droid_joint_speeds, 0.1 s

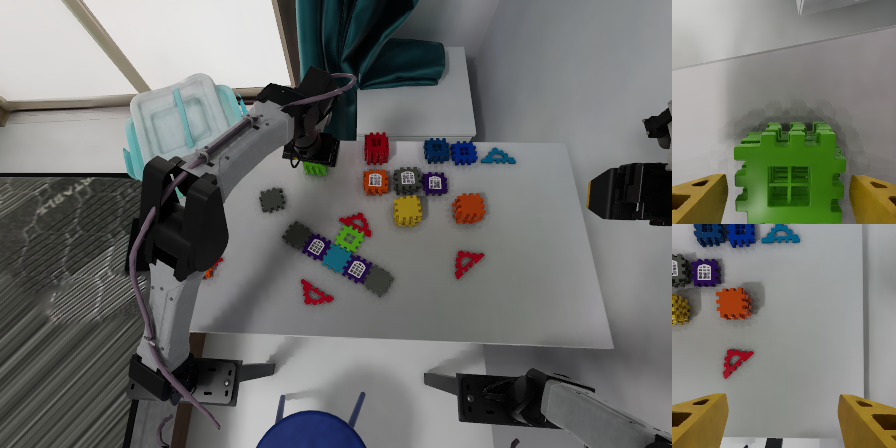R joints -13 77 96 -84 -7 -11, 272 -352 299, 43 2 -90, 1 -100 -2, 55. L joints -25 138 118 -56 -4 -16, 482 96 43, 27 -4 -96, -16 -99 -1, 60. Camera 54 -5 719, 36 6 -93, 6 -100 -4

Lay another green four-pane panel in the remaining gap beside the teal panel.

[0.00, 0.00, 0.00, 0.00, 0.00, 0.00, 0.41, 0.03, 0.00, 0.02, 0.00, 0.05, 0.00, 0.36]
